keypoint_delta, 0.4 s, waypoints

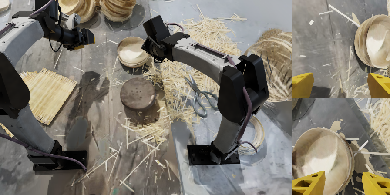R 46 579 474, -14 78 61, 85 42 -33, 42. L -240 565 483, 48 79 38, 86 -50 -6, 62. Camera 698, 3 93 38, 100 -3 0

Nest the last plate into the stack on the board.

R536453476493492506501498505 L500500500496502500504498500
